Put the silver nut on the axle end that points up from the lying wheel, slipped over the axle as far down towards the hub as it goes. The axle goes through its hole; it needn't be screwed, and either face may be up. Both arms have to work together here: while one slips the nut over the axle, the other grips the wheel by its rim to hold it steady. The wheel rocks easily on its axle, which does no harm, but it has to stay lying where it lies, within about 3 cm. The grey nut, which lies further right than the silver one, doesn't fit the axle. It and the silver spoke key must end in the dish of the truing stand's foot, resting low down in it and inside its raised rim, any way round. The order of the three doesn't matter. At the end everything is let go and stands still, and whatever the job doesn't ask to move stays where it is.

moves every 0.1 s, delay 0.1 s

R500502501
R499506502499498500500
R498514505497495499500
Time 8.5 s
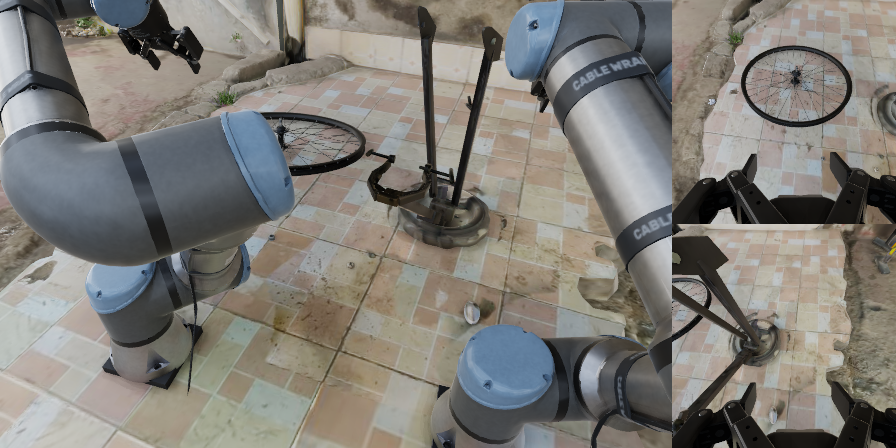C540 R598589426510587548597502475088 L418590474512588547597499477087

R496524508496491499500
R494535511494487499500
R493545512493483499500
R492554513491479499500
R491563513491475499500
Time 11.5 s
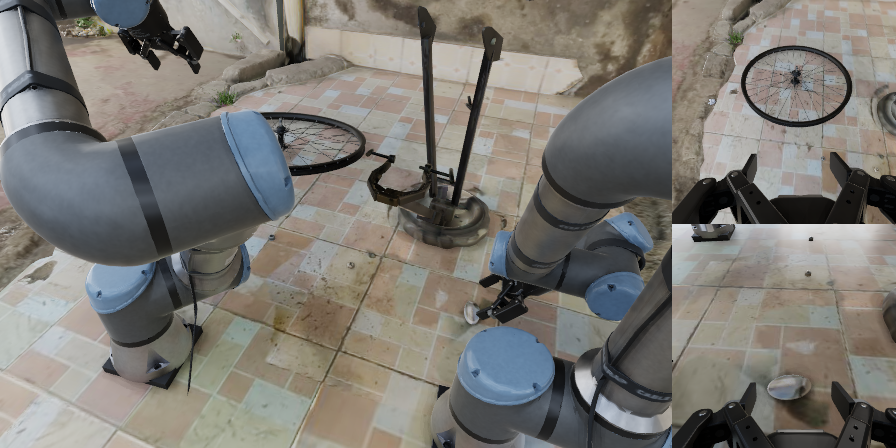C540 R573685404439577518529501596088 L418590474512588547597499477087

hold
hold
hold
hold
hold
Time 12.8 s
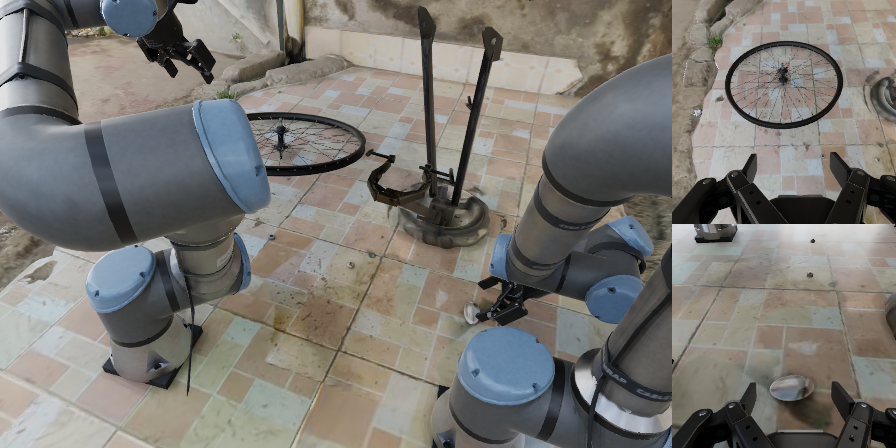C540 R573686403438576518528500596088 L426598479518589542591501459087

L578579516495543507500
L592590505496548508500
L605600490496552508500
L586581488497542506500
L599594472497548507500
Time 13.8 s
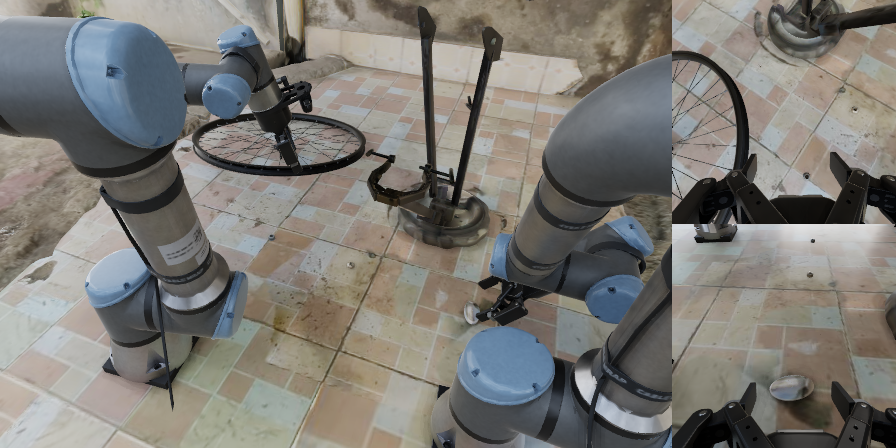C540 R573686404438576518528500596088 L478650475530595510519504402087

L573588419498546505500
L555569433498536504500
L551570425498537504500
L543565426499535504500
L536559429499532504500
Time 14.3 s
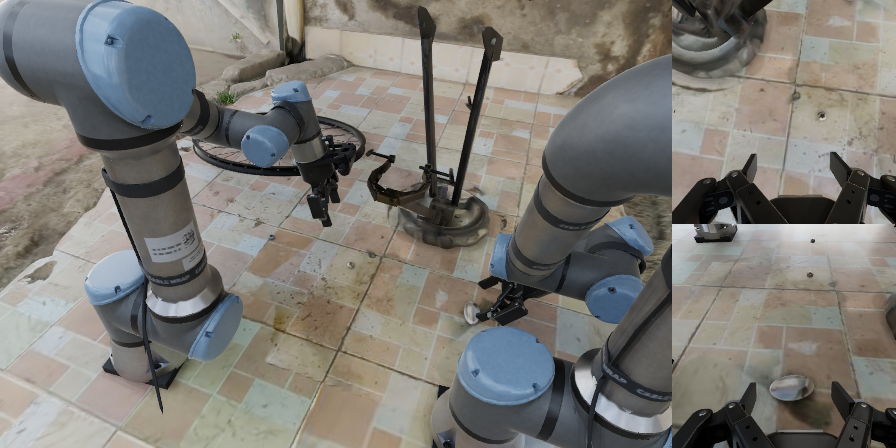C540 R573686404438576518528500596088 L499673455526596495476502403087

L527547441499526503500
L517532459500518502500
L509519475500511501500
L504510487500506501500
L502505493
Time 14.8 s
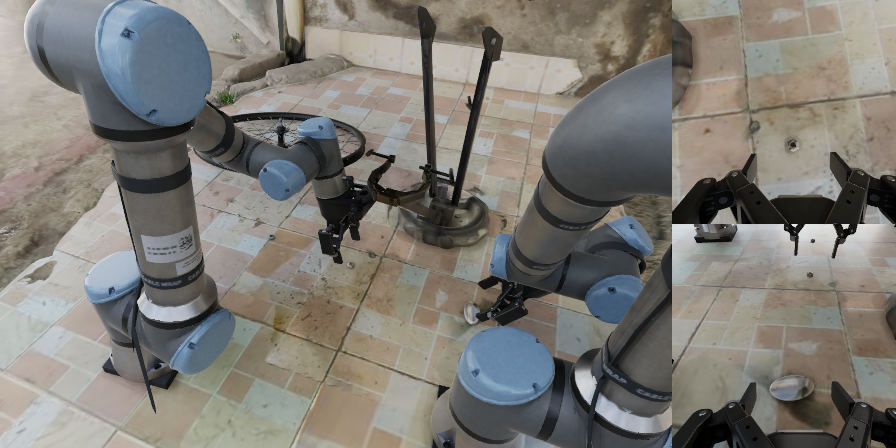C540 R573686404438576518528500596088 L507686439522597489453500412087

L501503497
L500502498
hold
hold
hold
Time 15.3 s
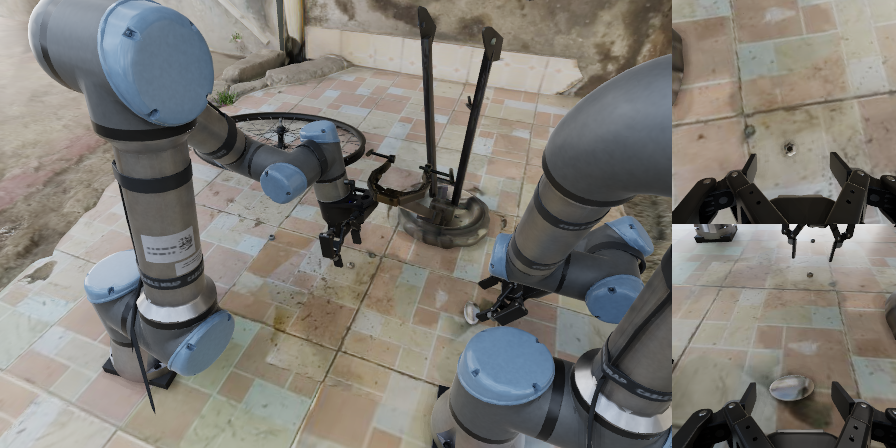C540 R573686404438576518528500596088 L507687438521597488451500413087

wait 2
R498505500500499500500 L501503501500498500460
R497511501500497500500 L502507501500496500460
R495517501500496500500 L503511501500494500460
R494518500500496500500 L503512501500494500490
R492519501 L503514500500495500460
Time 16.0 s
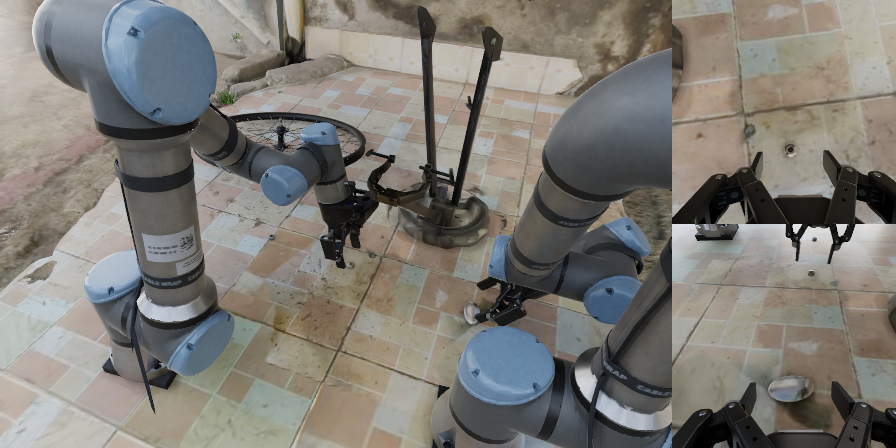C540 R572688404438576517527500596088 L508688438521597489453500411067

R490519501 L504516499500497500475
R491514501500499500460 L503512499500498500460
R493510501500500500460 L502509499500499500460
R496506500500500500460 L501505499500499500463
R498503500 L501503500500500500465
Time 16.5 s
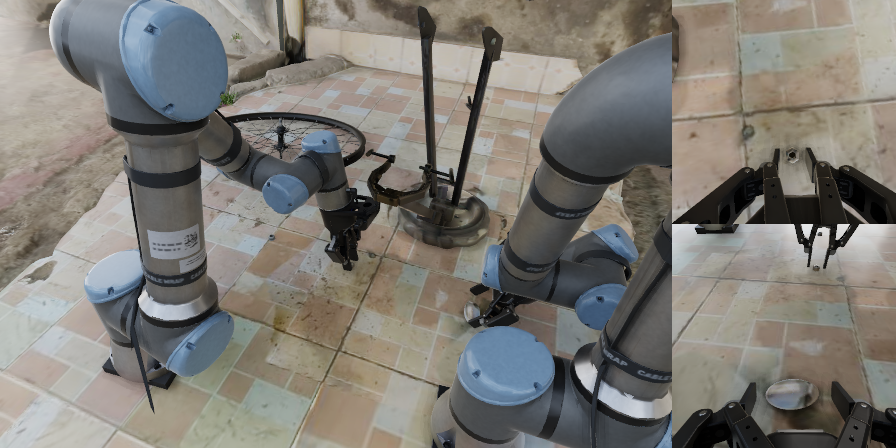C540 R570692404438576516525500597084 L508692438521597490456500410028

R499502499500500500460 L500501500500500500478
R499501499499500500460 L500501500500500500485
R500501499499500500460 L500501500500500500485
R500501499499500500460 L500501499500500500485
R500501498499500500460
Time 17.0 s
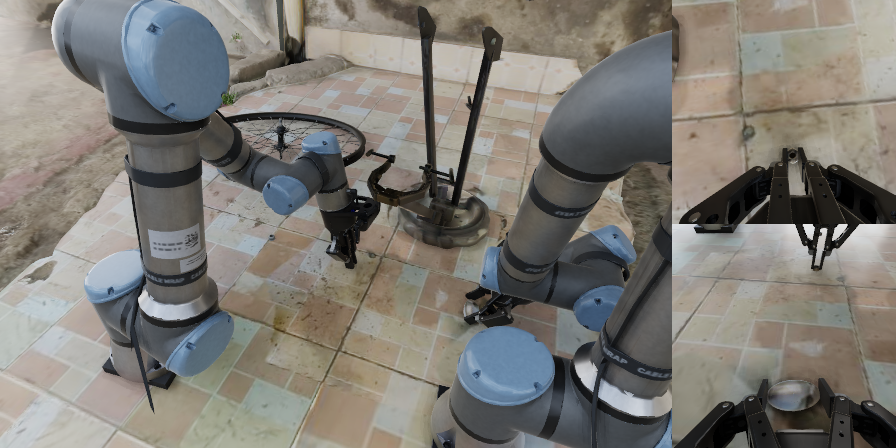C540 R570693405437576516525499597062 L509692438522597490457500410016

hold
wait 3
R503496498 L498496500
R506491497 L497491500
R509486497 L496486501
R512481498 L496481502
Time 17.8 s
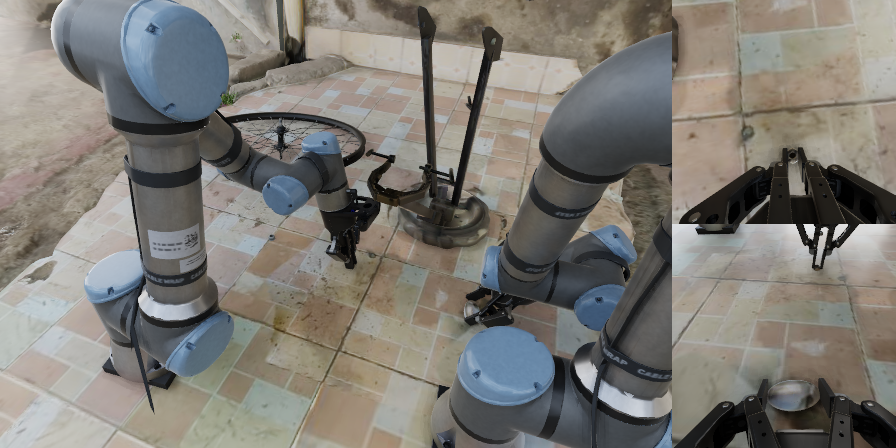C540 R570692404437576515525501597062 L508692438522597490457500410016

R512480498 L496480504
R513479498 L496479504
R513478497 L496479504
R513478497 L496478504
R513478497 L496478504
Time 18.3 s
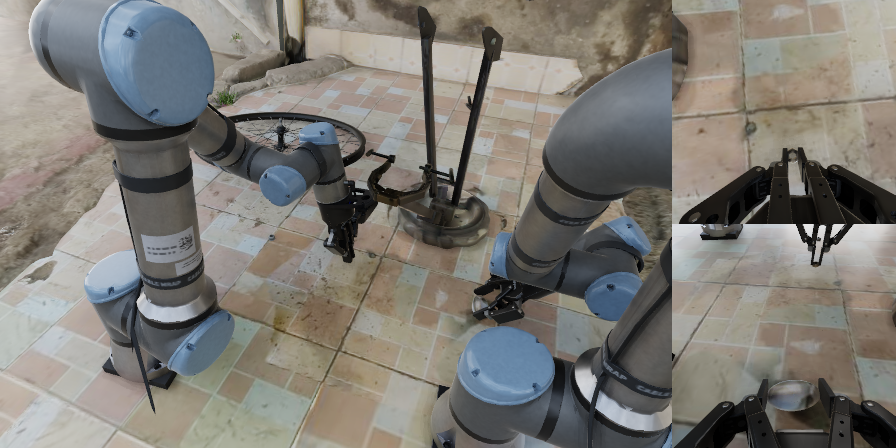C540 R573687403437576515525501597062 L507687438521597489457500410016

R512479497 L496479504
R509484498 L497484503
R507489499 L498488502
R504493500 L499492502
R503496500 L500495502
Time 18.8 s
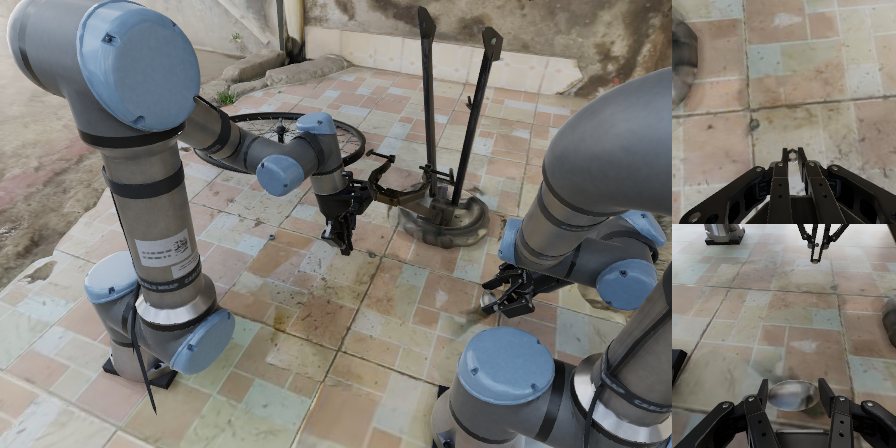C540 R576681402437576515525501597062 L506682439521597489457500410016

R502497500 L500497502
R502498500 L500497501
R501498500 L500498501
hold
hold
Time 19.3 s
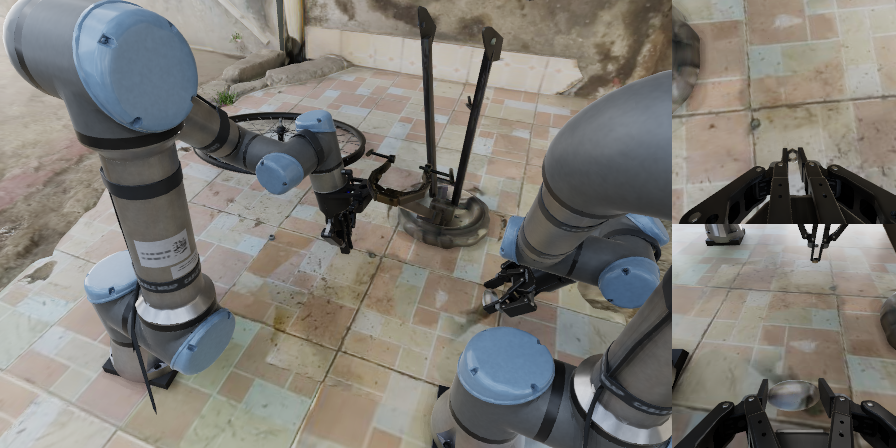C540 R577681402437576516525500597062 L506681439521597490457500410016

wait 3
L503500502499501499490
L511498510497502498490
L523495521495504496490
L537493534492506494490
L551490548489508491490
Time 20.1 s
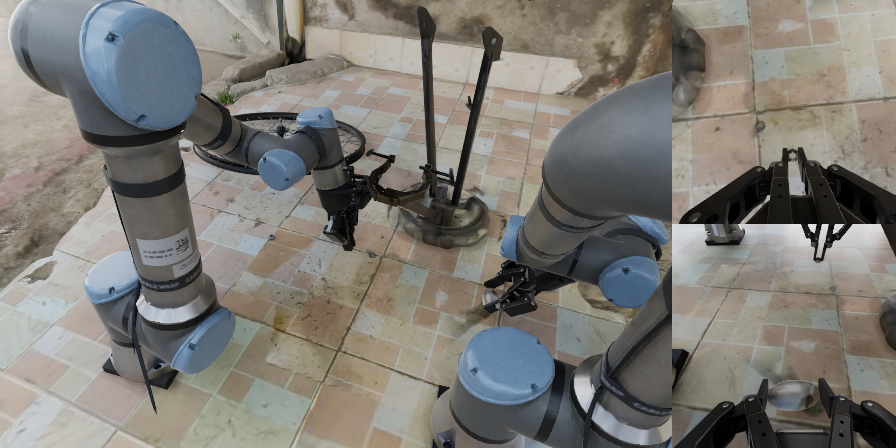C540 R577680403438577516525500597062 L508680441523596488455499411016

L562489561487509488490
L571488573485510485490
L576489582485510482490
L577491589484510480490
L575494592485509479490
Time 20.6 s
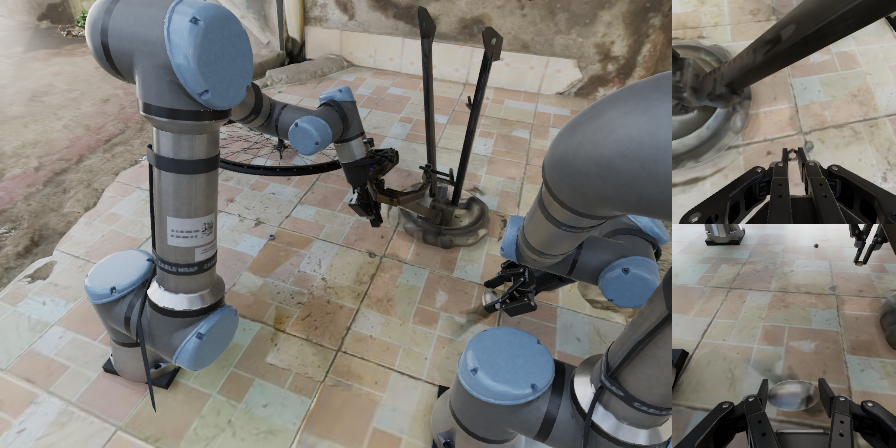C540 R577680402438577516525500597062 L527676460534590473446495416016

L570497592486508478490
L564500588487507479490
L556503582489505480490
L546505572491504482490
L536506559493503484490
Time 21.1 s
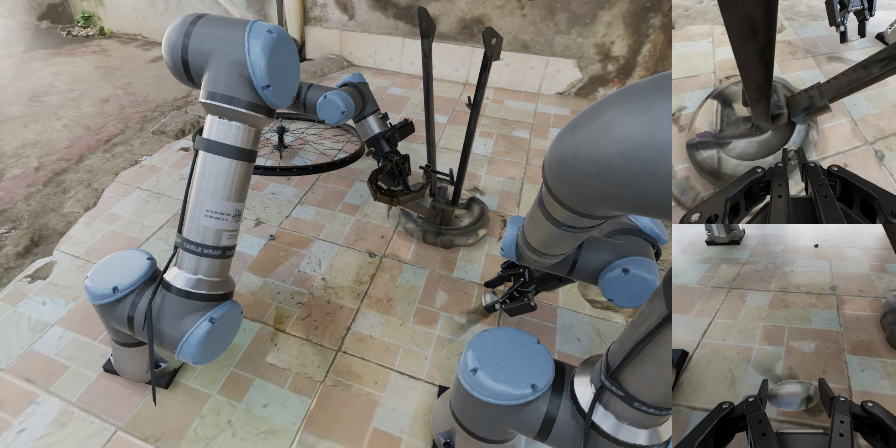C540 R577680402438577516525500597062 L547675488550576458439496421015

L525505544495502488490
L516504528496501492490
L509504516497500496490
L505503508
L502503504
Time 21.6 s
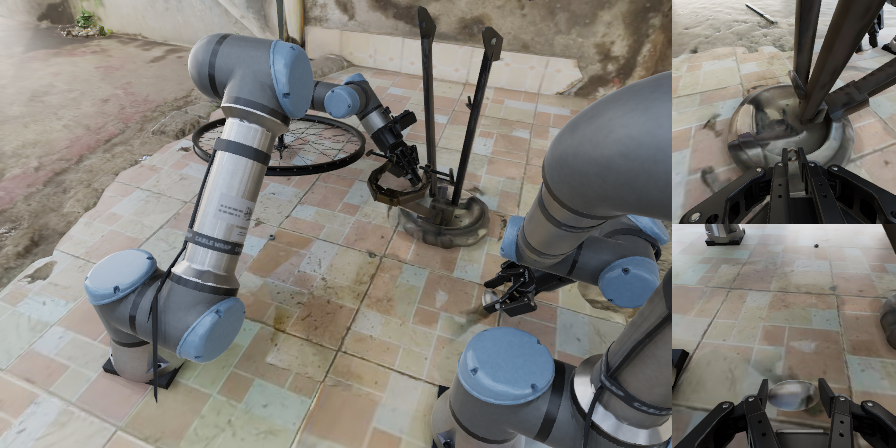C540 R577680402437576516525500597062 L554676500557567453437500422015

L501503501
L500502500
L500502500
hold
hold
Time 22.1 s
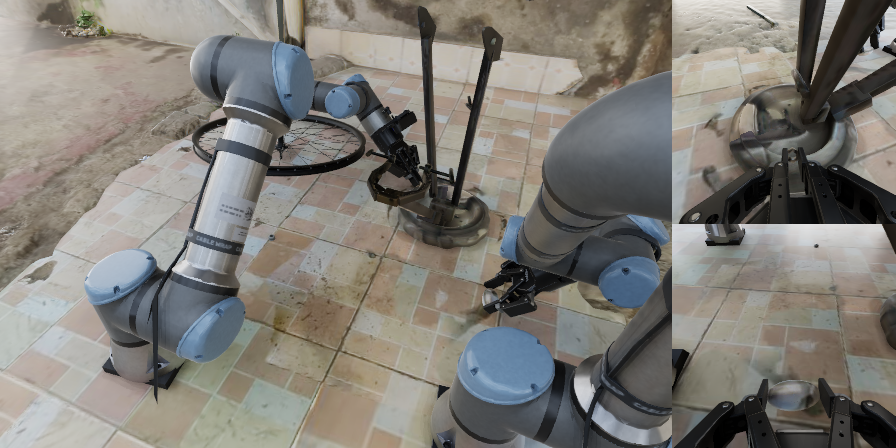C540 R577680402437576516525500597062 L554676501558567453437500422015

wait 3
R502499506
R506495521501499500490
R511489545501498501490
R517484572501497503490
R521481598501496504490
R523481620501496505490
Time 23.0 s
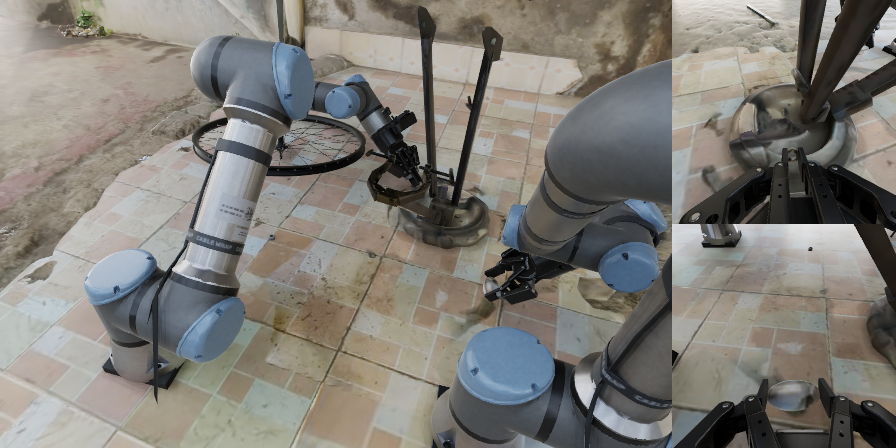C540 R579678412437576515523500597062 L554676501558567453437499422015

R518486599501496504490
R516490609501496504490
R513495616501496504490
R511500626501495505490
R507502600500496504490
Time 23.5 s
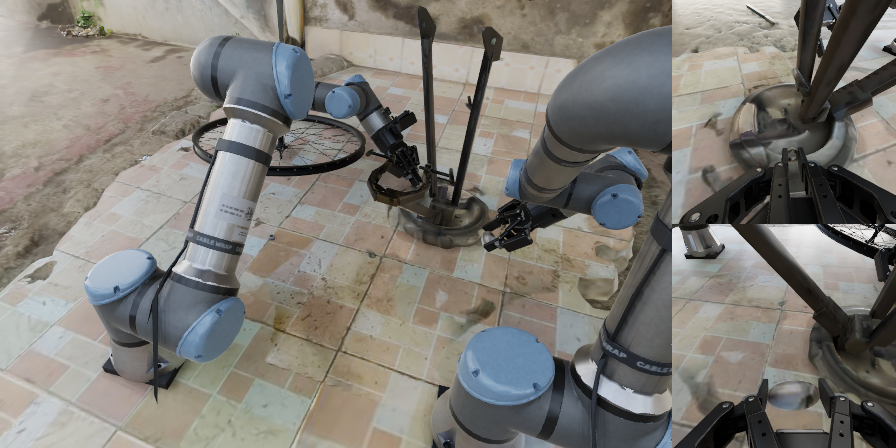C540 R584674445433573514519499598062 L554676501558567453437499422015

R504506598500496504490
R502510590500497504490
R500511582500497504490
R499510566500498503490
R499508545
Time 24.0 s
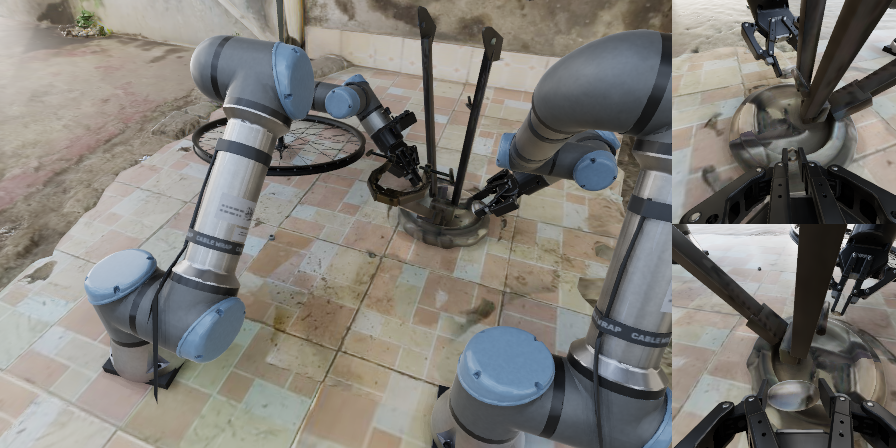C540 R585675474429570511515500599062 L554676501558567453437499422015

R499506527
R499504514
R499503507
R499502503
hold
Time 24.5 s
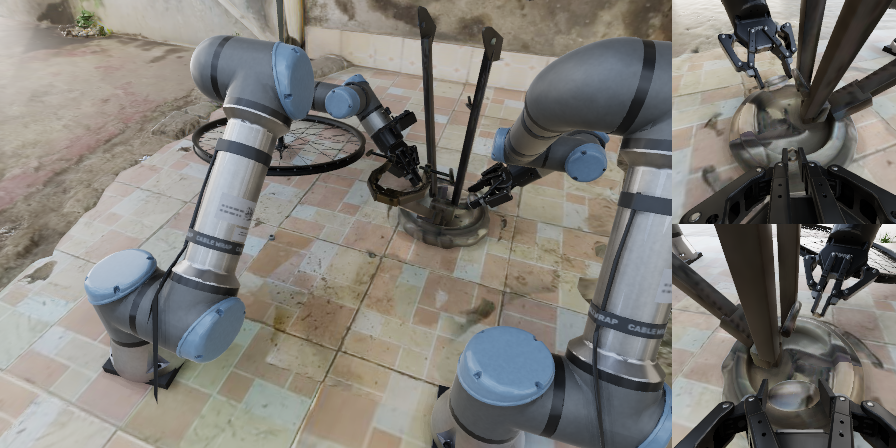C540 R584677483428569510514500599062 L554676501558567453437499422015

hold
hold
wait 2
R499503501 L506500500500505500490
R498506503 L511501499500510500490
R496509505 L517501499500514500490
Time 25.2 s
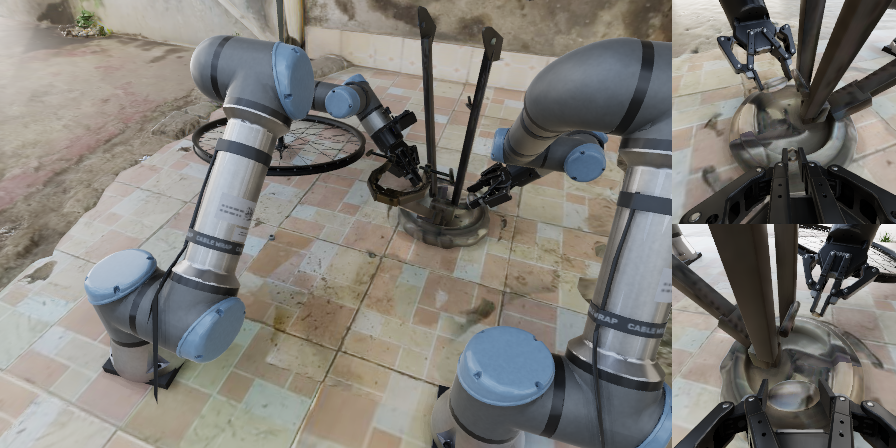C540 R584677484428569510514500599062 L555676501557567452436500423015

R494513505 L521503498500517500490
R492515504 L523503498500519500490
R491516503 L523503498500519500490
R492514502 L520503498500516500490
R494511501 L518506496500514500490
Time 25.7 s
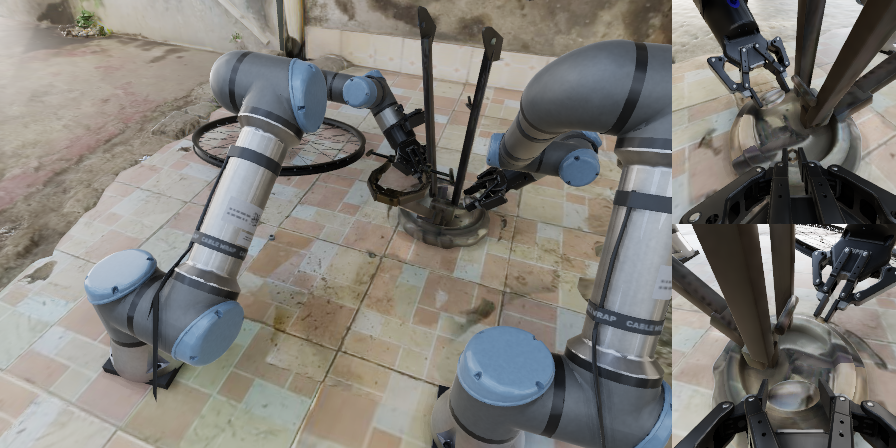C540 R582681485428569510514500599062 L561676501548567444424500435015

R496508501 L516510494500512500490
R497506500 L516514493500511500490
R497505500 L516516492500510500490
R498504500 L515516492500509500490
R497505500 L513518490500507500490
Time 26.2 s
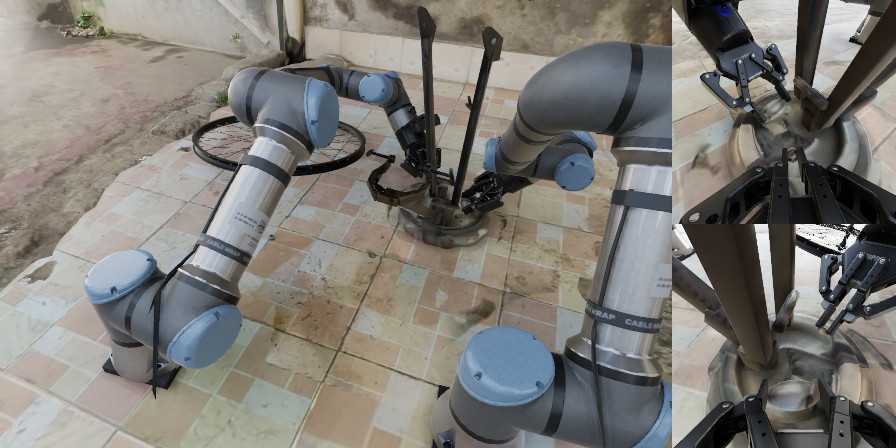C540 R581683485428569510514500599062 L566678500541567438417500445015

R497505500 L511520489500505500490
R498504500 L508517491
R498503500500500500514 L505513493499501501514
R499502500500500500509 L503509496500500501510
R500501500500500500509 L501506498500500501510
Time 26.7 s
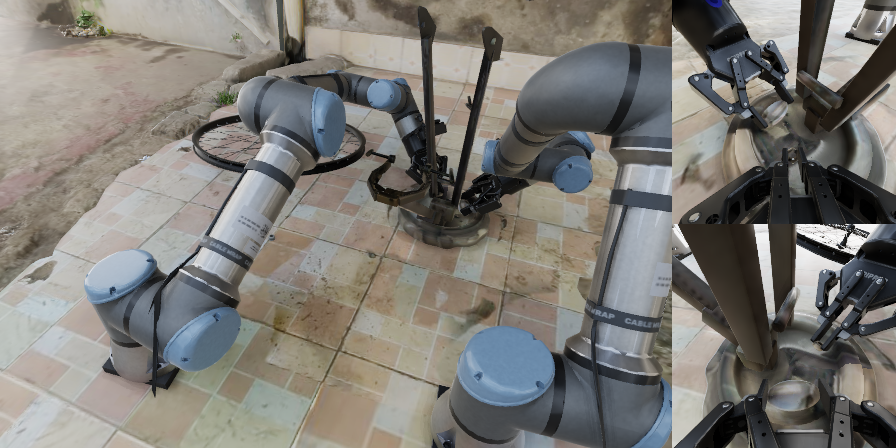C540 R580684485428569510514500599062 L569682497538567436414500449015

R500501500500500500509 L500505499500500500510
R500501500500500500509 L500504499500500500505
L500503499
L500502499
hold
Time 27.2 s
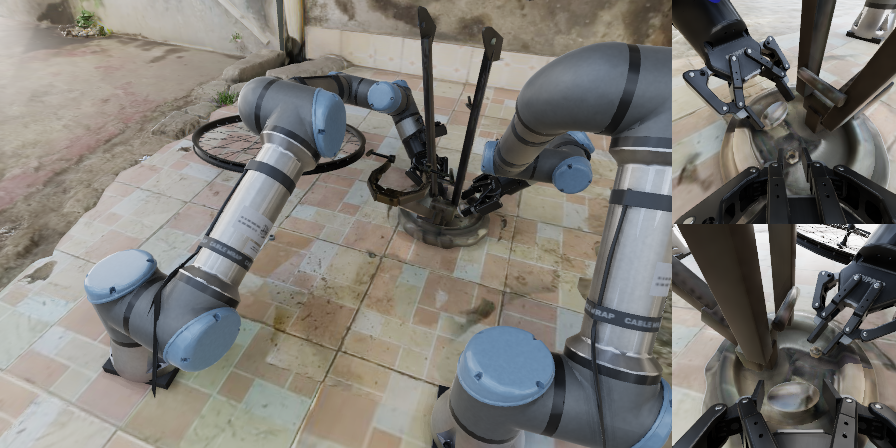C540 R580684485428569510514500599071 L569684497538567436414500449025

hold
hold
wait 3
R503495500 L498495503500500500508
R505490499 L495490506500500500508
R508486499 L492486509500500500508
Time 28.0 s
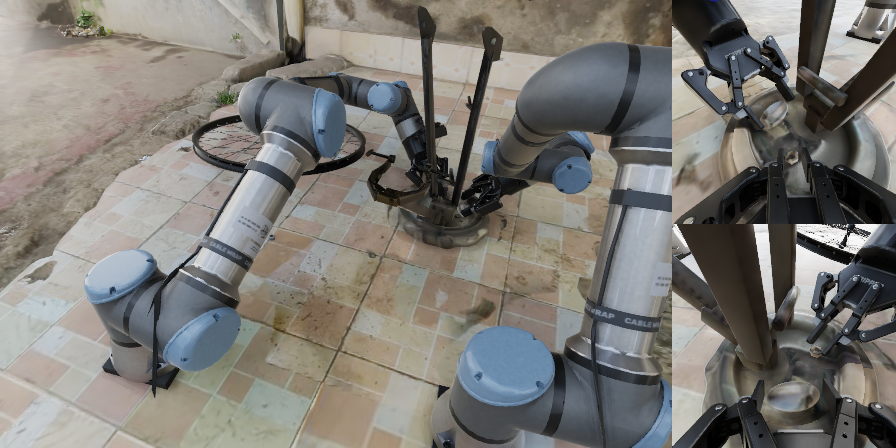C540 R580684485428569510514500599071 L569684497538567436414500449025

R511481499 L490482512500500500508
R511480500 L490482512
R511479499 L490480512500500500509
R512479499 L489479512500500500509
R512479499 L489478513500500500509
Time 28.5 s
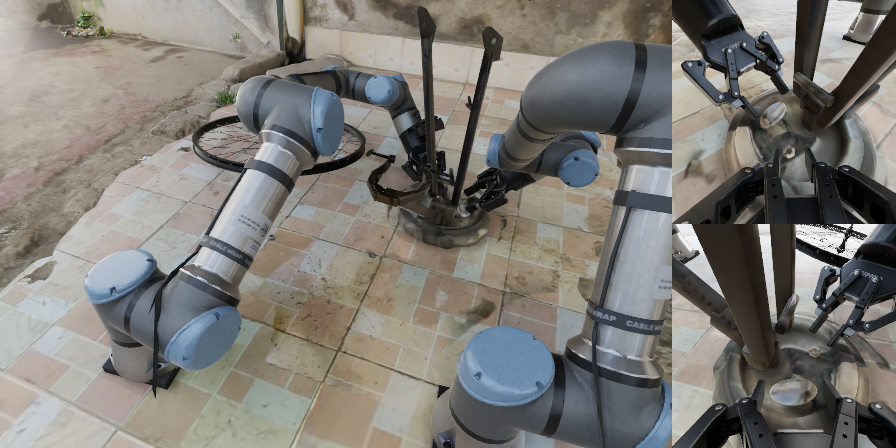C540 R583680484428569510514501599071 L566680499538567436414500449033

R512478499 L488477513501500500509
R511479500 L489479512
R509484500 L492483510
R506488500 L494488507
R504493500 L497492505
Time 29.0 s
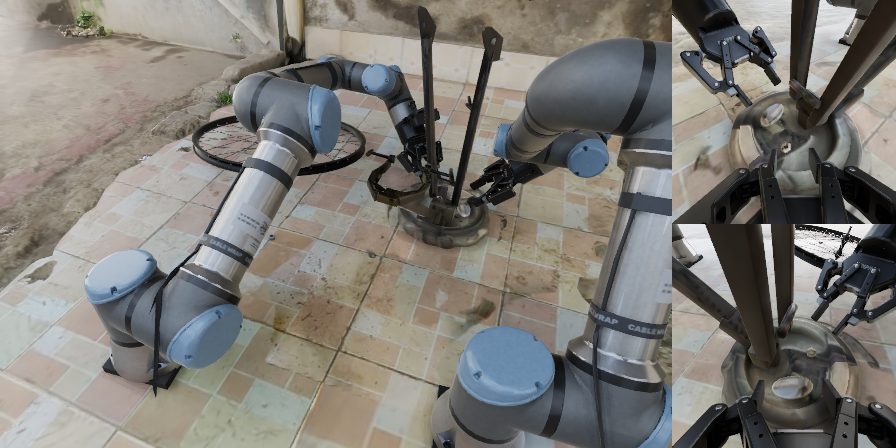C540 R586675484428569510514501599071 L564675502538567436414500449042

R503495501 L498494503
R502496501 L499495502
R502497501 L499496502
R502497501 L499496502
R501498501 L499497501
